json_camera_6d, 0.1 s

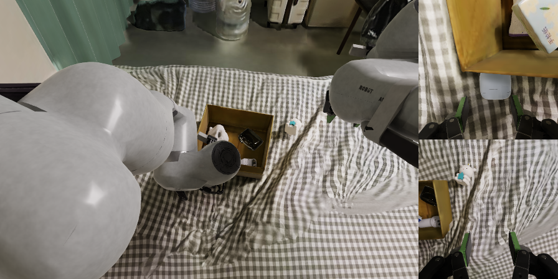R 333 -50 700, 5 37 93, 97 19 -13, 58. L -71 124 876, -31 25 92, 90 40 19, 63. Camera 834, 0 -55 -83
{"right": {"position": [0.333, -0.050, 0.700], "rotation": [0.224, -0.909, 0.351, 0.973, 0.191, -0.128], "gripper": 0.058}, "left": {"position": [-0.071, 0.124, 0.876], "rotation": [0.318, -0.882, 0.349, 0.896, 0.399, 0.193], "gripper": 0.063}}

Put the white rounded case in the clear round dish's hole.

{"right": {"position": [0.333, -0.050, 0.700], "rotation": [0.224, -0.909, 0.352, 0.973, 0.191, -0.126], "gripper": 0.057}, "left": {"position": [-0.068, 0.128, 0.904], "rotation": [0.323, -0.881, 0.347, 0.898, 0.401, 0.182], "gripper": 0.063}}
